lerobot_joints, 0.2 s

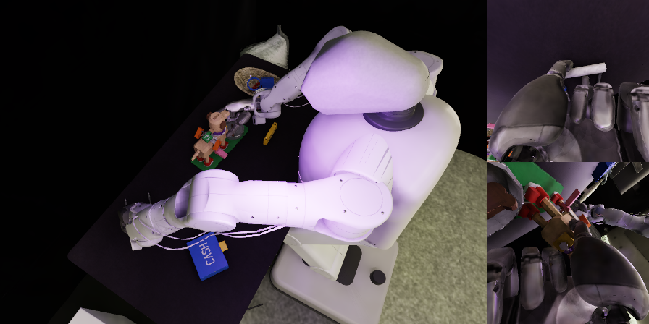R joints 81 -30 -32 71 -37 -34 23, 508 -22 90, 7 86 -50, -100 8 -1, 55, tips -54 -63 202, -53 -132 202, -25 -77 96, -5 -81 91, 14 -87 80. L joints 99 -30 -84 51 -56 -24 12, 545 428 17, 3 19 -98, 100 -5 2, 35, tips -44 74 197, -43 118 197, -22 72 103, -2 75 100, 16 82 87. Camera 62 534 1045, 27 -43 -86, -85 -53 0
{"right_j1.pos": 80.8, "right_j2.pos": -30.0, "right_j3.pos": -32.0, "right_j4.pos": 71.3, "right_j5.pos": -37.0, "right_j6.pos": -33.6, "right_j7.pos": 23.4, "right_grip.pos": 59, "right_thumb_x.pos": -54.4, "right_thumb_y.pos": -62.6, "right_thumb_z.pos": 201.7, "right_index_x.pos": -53.3, "right_index_y.pos": -132.0, "right_index_z.pos": 202.1, "right_middle_x.pos": -25.5, "right_middle_y.pos": -76.6, "right_middle_z.pos": 96.1, "right_ring_x.pos": -5.2, "right_ring_y.pos": -81.3, "right_ring_z.pos": 91.4, "right_little_x.pos": 14.1, "right_little_y.pos": -86.7, "right_little_z.pos": 80.5, "left_j1.pos": 99.4, "left_j2.pos": -29.5, "left_j3.pos": -84.3, "left_j4.pos": 51.2, "left_j5.pos": -55.6, "left_j6.pos": -23.8, "left_j7.pos": 11.5, "left_grip.pos": 37, "left_thumb_x.pos": -44.1, "left_thumb_y.pos": 73.8, "left_thumb_z.pos": 197.3, "left_index_x.pos": -43.4, "left_index_y.pos": 117.8, "left_index_z.pos": 196.9, "left_middle_x.pos": -21.9, "left_middle_y.pos": 71.8, "left_middle_z.pos": 103.0, "left_ring_x.pos": -2.0, "left_ring_y.pos": 75.1, "left_ring_z.pos": 100.0, "left_little_x.pos": 16.0, "left_little_y.pos": 82.4, "left_little_z.pos": 87.5}

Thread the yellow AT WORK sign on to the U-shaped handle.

{"right_j1.pos": 80.8, "right_j2.pos": -30.0, "right_j3.pos": -32.0, "right_j4.pos": 71.3, "right_j5.pos": -37.0, "right_j6.pos": -33.6, "right_j7.pos": 23.4, "right_grip.pos": 42, "right_thumb_x.pos": -54.5, "right_thumb_y.pos": -62.5, "right_thumb_z.pos": 201.7, "right_index_x.pos": -53.0, "right_index_y.pos": -131.1, "right_index_z.pos": 202.1, "right_middle_x.pos": -25.6, "right_middle_y.pos": -76.7, "right_middle_z.pos": 96.0, "right_ring_x.pos": -5.2, "right_ring_y.pos": -81.2, "right_ring_z.pos": 91.5, "right_little_x.pos": 14.0, "right_little_y.pos": -86.7, "right_little_z.pos": 80.5, "left_j1.pos": 99.3, "left_j2.pos": -29.4, "left_j3.pos": -84.3, "left_j4.pos": 50.9, "left_j5.pos": -55.5, "left_j6.pos": -23.7, "left_j7.pos": 11.6, "left_grip.pos": 26, "left_thumb_x.pos": -42.7, "left_thumb_y.pos": 76.9, "left_thumb_z.pos": 196.2, "left_index_x.pos": -42.1, "left_index_y.pos": 114.2, "left_index_z.pos": 195.9, "left_middle_x.pos": -21.9, "left_middle_y.pos": 71.8, "left_middle_z.pos": 102.9, "left_ring_x.pos": -2.0, "left_ring_y.pos": 75.2, "left_ring_z.pos": 100.0, "left_little_x.pos": 16.0, "left_little_y.pos": 82.4, "left_little_z.pos": 87.4}
